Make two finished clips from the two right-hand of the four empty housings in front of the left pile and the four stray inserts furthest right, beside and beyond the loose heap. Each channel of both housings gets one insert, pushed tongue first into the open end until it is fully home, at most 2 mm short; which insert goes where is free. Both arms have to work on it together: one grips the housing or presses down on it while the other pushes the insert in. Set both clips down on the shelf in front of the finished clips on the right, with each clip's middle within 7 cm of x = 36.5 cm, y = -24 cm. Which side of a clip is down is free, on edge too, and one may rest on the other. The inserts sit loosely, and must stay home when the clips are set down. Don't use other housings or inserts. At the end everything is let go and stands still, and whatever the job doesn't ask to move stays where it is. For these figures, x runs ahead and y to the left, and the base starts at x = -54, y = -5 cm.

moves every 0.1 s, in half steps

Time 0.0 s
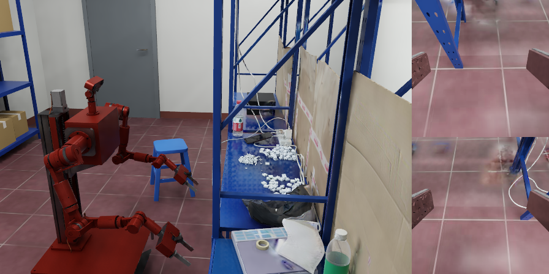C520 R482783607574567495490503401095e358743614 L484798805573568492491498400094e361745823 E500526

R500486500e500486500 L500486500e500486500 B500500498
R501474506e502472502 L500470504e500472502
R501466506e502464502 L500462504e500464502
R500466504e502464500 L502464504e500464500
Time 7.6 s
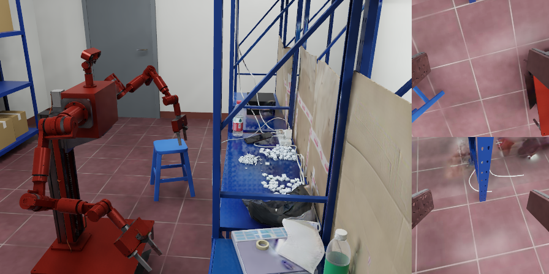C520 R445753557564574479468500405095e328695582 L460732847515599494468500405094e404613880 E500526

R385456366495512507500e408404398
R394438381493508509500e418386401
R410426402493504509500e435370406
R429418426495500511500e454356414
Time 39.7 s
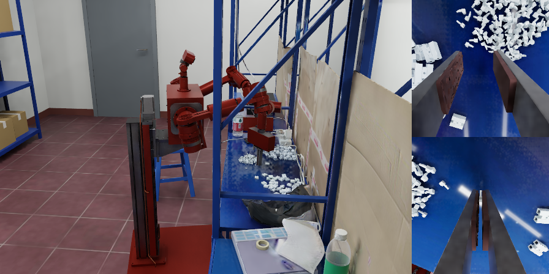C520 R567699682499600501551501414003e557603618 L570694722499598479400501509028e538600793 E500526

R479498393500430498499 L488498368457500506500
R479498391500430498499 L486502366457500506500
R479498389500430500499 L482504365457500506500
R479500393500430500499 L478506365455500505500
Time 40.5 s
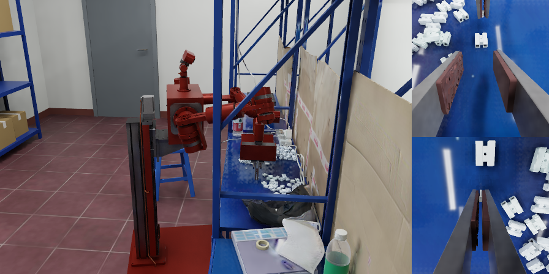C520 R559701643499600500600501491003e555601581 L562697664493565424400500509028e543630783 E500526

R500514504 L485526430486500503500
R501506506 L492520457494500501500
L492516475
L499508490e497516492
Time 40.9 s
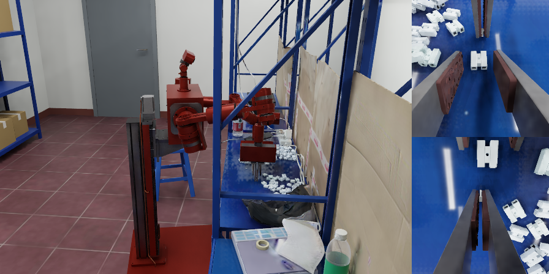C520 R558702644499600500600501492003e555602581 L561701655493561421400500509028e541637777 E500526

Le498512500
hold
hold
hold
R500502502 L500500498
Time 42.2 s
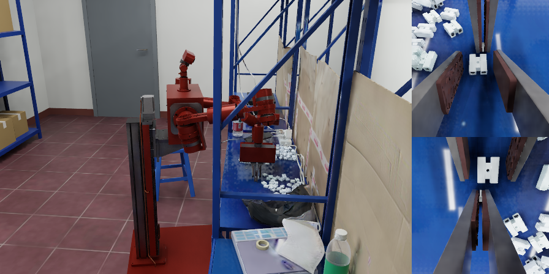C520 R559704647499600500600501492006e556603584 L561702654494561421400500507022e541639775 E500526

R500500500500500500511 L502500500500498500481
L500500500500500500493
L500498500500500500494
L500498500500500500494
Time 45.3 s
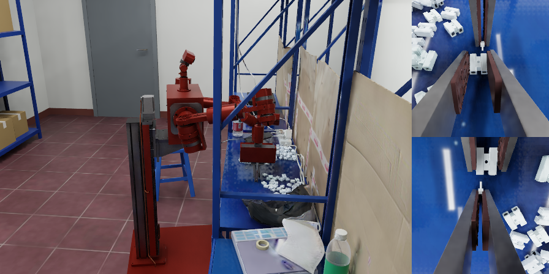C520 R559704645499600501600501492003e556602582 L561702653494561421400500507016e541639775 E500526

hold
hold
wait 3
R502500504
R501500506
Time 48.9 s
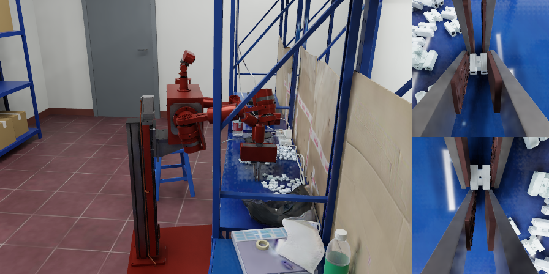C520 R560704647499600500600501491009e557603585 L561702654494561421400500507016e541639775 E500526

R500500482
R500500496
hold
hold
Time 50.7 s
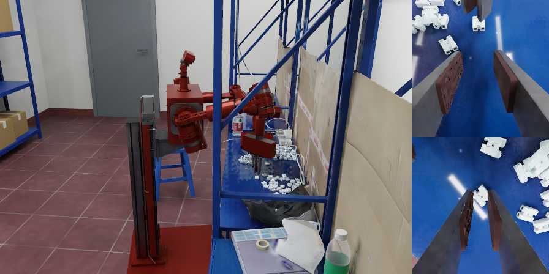C520 R561698654499600500573501431014e556598592 L563697671494572431400500508029e543626785 E500526

R503498553500592500500 L528484641547502495500
R505498553500592500500 L526484639547500495500
R505500553500594500500 L525488631553500493500
R503500555500594500500 L524494623557500494500
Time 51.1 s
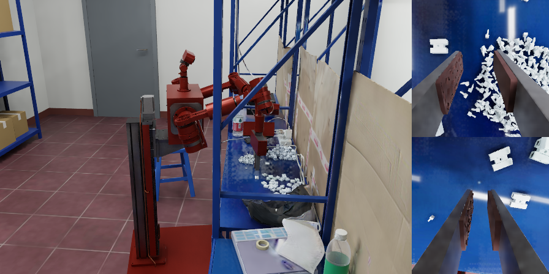C520 R562698667499600500500500400014e556596605 L569695704497594467400500509029e541608788 E500526

R505498555500592500500e488484563 L525496613555506493500e488466457
R505498553500592500500e486486563 L527498609553512493500e490484455
R505498553500594500500 L540496584535544493472
R503500555500592500500 L550494561517574496472
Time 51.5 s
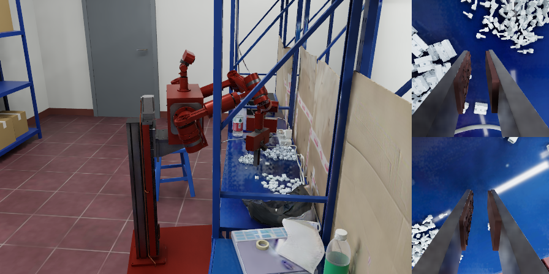C520 R563698679500600500434500425014e553594618 L576694724499600497406500534007e539605780 E500526

R503500553498592500500 L557496550506588497487
R503498553498594500500 L560496542502596498500
R502506544500578500500 L557500536500590500500
R502514536500562500500e499522534 L551506531500582502500
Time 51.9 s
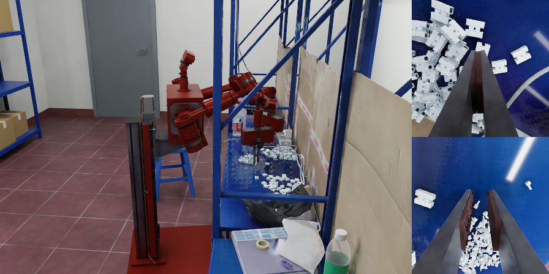C520 R564698689500600500402500480014e550595629 L589693734500600499450501586000e541612781 E500526

R502516520500534500500e504522519 L530512519500550500500
R497516508500510500500 L513514509500520500500
R500510502 L506508505500508500500
hold
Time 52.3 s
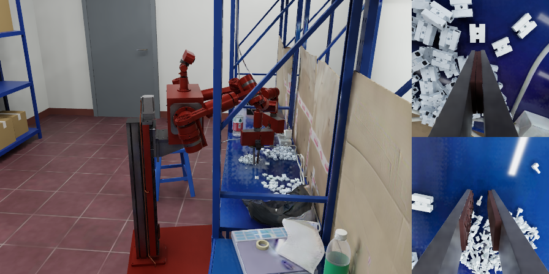C520 R564701691500600500400499490014e551597631 L592695736500600499465501594000e541615779 E500526

hold
hold
hold
L492502497
L485504492500502500500
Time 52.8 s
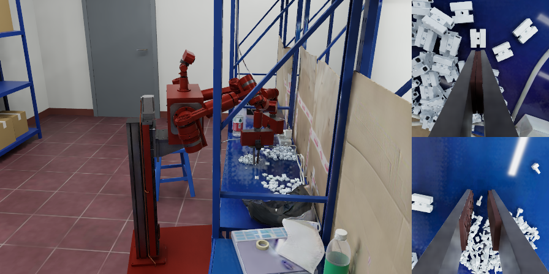C520 R564701691500600500400499490014e551598631 L591696735500600499465500594000e542615780 E500526

L479512492500504500500
L475522491500504500500
L482528494
L494530497
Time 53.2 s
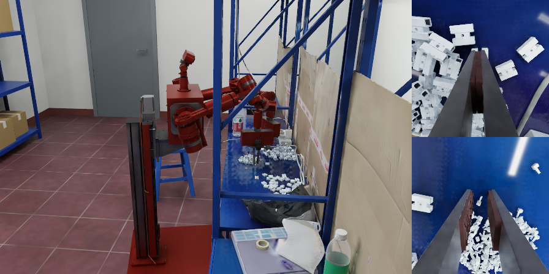C520 R564701691500600500400499490014e551598631 L587701733500600499467501595000e542616782 E500526

L498522500
L500512500
L494504501
L488502503
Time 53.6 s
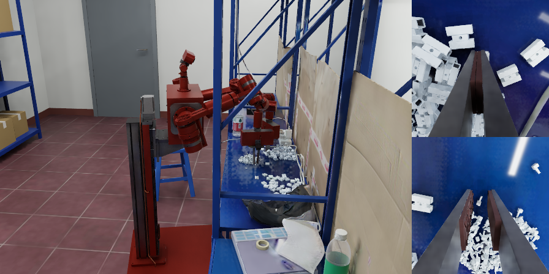C520 R564701691500600500400499490014e551598631 L587703733500600499467501595000e542617783 E500526

L477500508
L467500509
L465500509
L465500511
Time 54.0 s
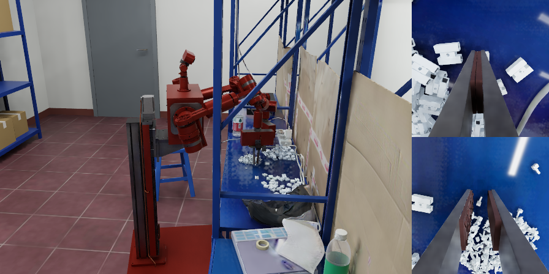C520 R564701691500600500400499490014e551598631 L581702735501600499467501594000e542614789 E500526

L473500507
L481502504
L492490503
L496476502
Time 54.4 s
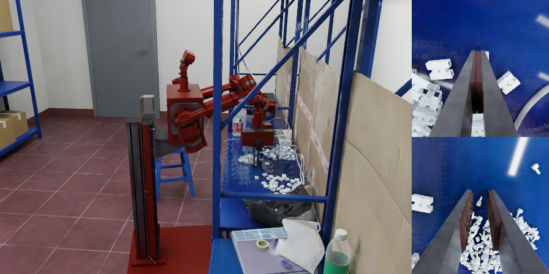C520 R564701691500600500400499490014e551598631 L577702736500600499467501594000e542613792 E500526

L500482500500500500524
L502492500500500500524
L502494500500502500513
L504492498
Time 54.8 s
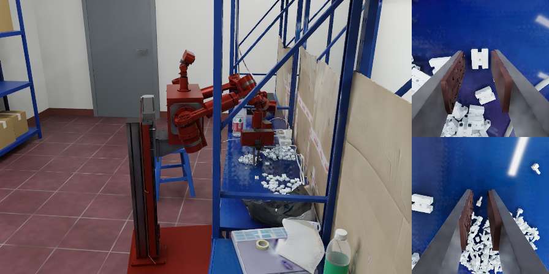C520 R564701691500600500400499490014e551598631 L577700736500600499468501595024e542611792 E500526

L502492498
L502494500
hold
hold
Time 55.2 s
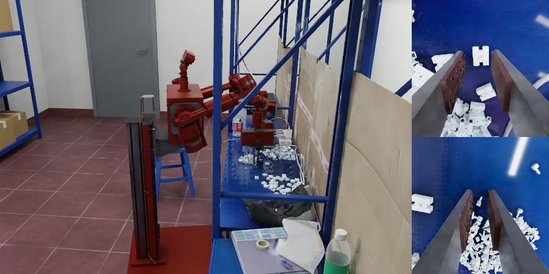C520 R564701691500600500400499490014e551598631 L577699736500600499468501595024e542611792 E500526

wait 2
R502502500500504500500 L500504502
R502506500500506500500 L498510504500498500500
R502510500 L498516502
R502514500 L500522502
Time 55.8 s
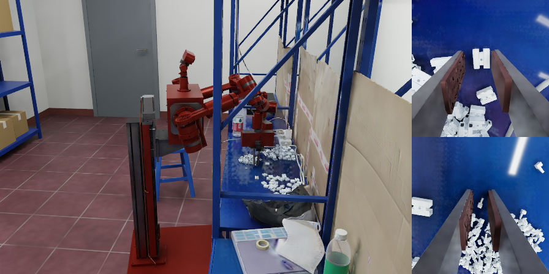C520 R564702691499600500400499493014e551598631 L577700736500600499467501595024e542612792 E500526

R502514500 L500520500
R500510500 L500516500
R500504500 L500508500
hold
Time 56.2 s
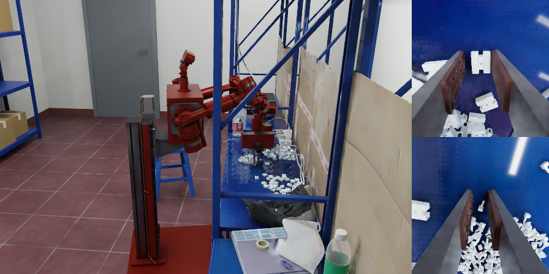C520 R565704691499600500400499493014e551600631 L577704736500600499467501595024e542613792 E500526

hold
hold
R500500500500500500487 L500502500
R500500500500500500487
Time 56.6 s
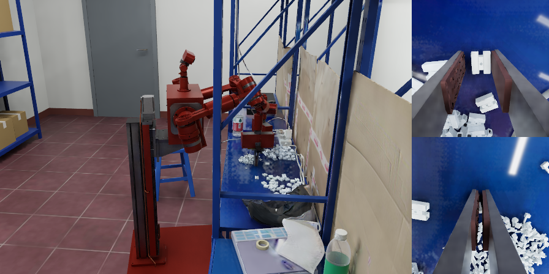C520 R565704691499600500400499493003e551600631 L577704736500600499467501594024e542614792 E500526

L500502500500500500485
L500500500500500500485
L500500500500500500493
L500500500500500500493
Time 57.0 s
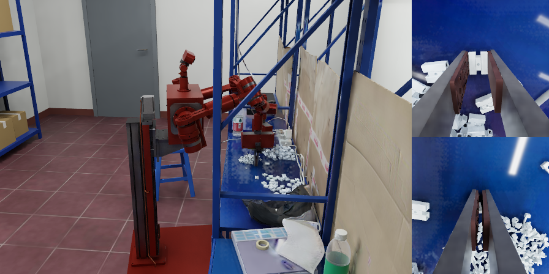C520 R565704691500600500400500493003e551599631 L577704736500600499467501594017e542613792 E500526

L500500500500500500493
R500490500 L500490500
R500480500 L500480500
R497474486500480500498 L497472492500478500490
R492472475500460500498 L494466483500458500490
R488482459500432500498 L491472473500434500490
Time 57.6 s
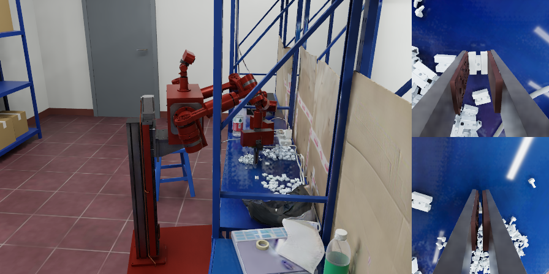C520 R564700689500600500402500478003e551597628 L576699735500600499452500588016e541610791 E500526

R486492444500410500498 L487482465500410500490
R486496438500404500498 L486486458500404500490
R486498438500404500498e517504429 L484484458500406500490
R486498438500404500498e515506429 L484486444490424503490
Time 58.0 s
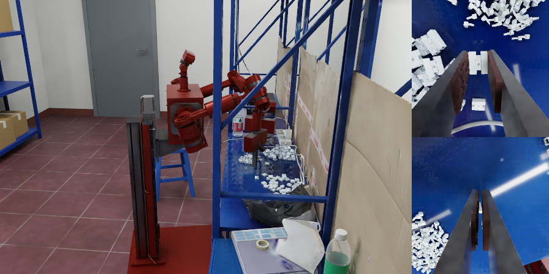C520 R560699675500600500450500414003e555595613 L573696725500600498404500529016e540605783 E500526

R484498438500404500498 L485490430477442506490
R484498438500404500498 L481494410461470508490
R486498438500404500498 L479496393447492507490
R484498440500402500498 L475500387445498507490
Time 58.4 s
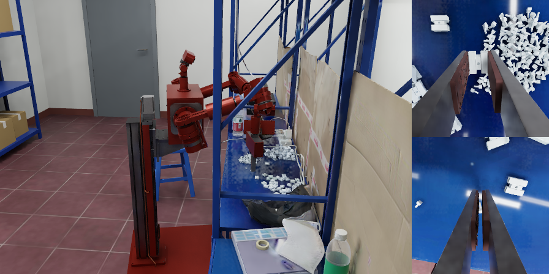C520 R557699661500600501522501403003e556596599 L569694704497594467400500509016e541608787 E500526

R484498438500402500498 L471502385447500505490
R484500438500404502498 L458508379451500505490
R484500438500404502498 L446510376457500506490
R484500440500404500498 L442512376459500504490
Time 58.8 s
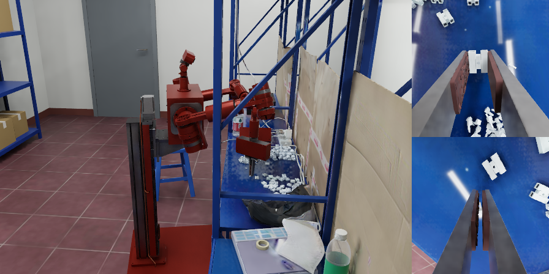C520 R553699648499600501583501445003e555598586 L560696678495577436400500508016e543621789 E500526

R486498440502406500498 L443512374461500504490
R490506461502428500498 L451516392470500503490
R492514479500450500498e495500485 L461518410476500502490e494566461
R496516498500474500498e501496506 L478520439486502501490e493556467
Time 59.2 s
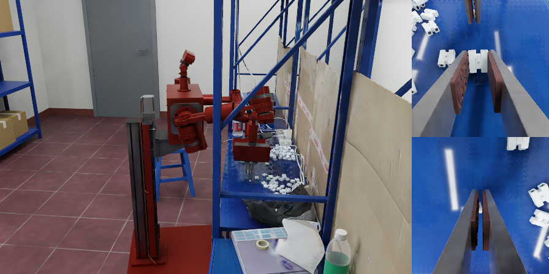C520 R551701641499600501599501490003e553599578 L551699657493562422400500509016e543633781 E500526

R499514508 L488522463
R499508508 L496516478
L496512483
L499506492
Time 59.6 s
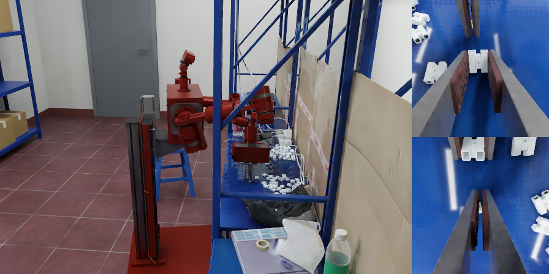C520 R551702642499600501600501491003e554599579 L550702652493561421400500509016e541637777 E500526

hold
L500500500500500500514
L500500500500500500511
hold
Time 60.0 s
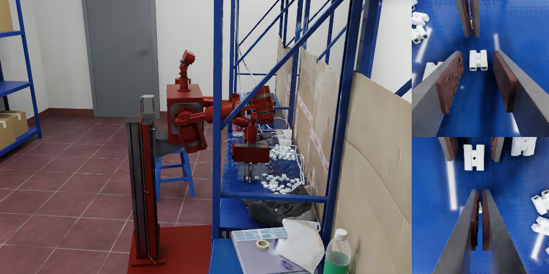C520 R551702642499600501600501491003e554599579 L550702652493561421400500509028e541637776 E500526

hold
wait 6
R500502502
R500504504
R501506508 L498498496
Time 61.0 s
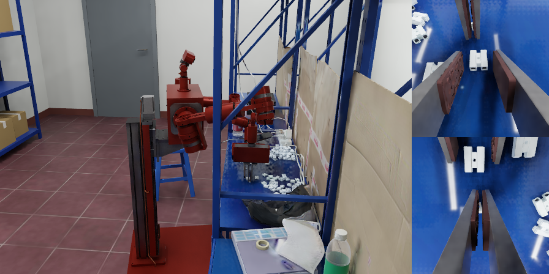C520 R551702642499600501600501491003e554600580 L550702652493561421400500509028e541637776 E500526

R501510512 L499498494
R499508510
R499506506 L500500498
hold
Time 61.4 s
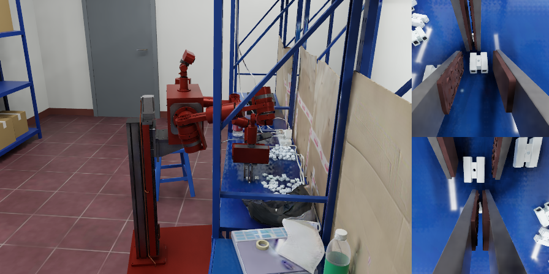C520 R551704644499600501600501491003e555601582 L550702651493561421400500509028e541637776 E500526

hold
R500498500500502500514 L500500500500498500482
R500498500500502500511 L500500500500498500482
L500498500500500500493
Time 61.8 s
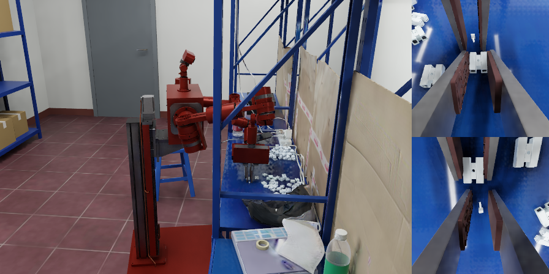C520 R551704644499600501600501490015e555601582 L550702651493561421400500508016e541637775 E500526

L500498500500500500494
L500500500500500500494
L500500500500500500494
R499500488
R498500478
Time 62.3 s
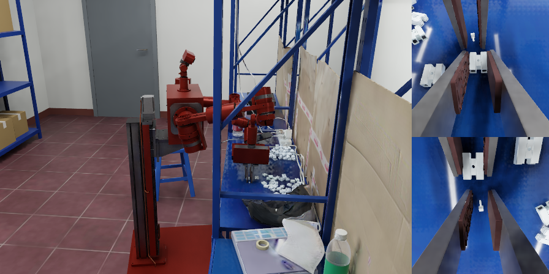C520 R551704643499600501599501490014e555601581 L550702651493561421400500509016e541637776 E500526

R498500478
R498498482
R499498490 Le500510502
Le500510504
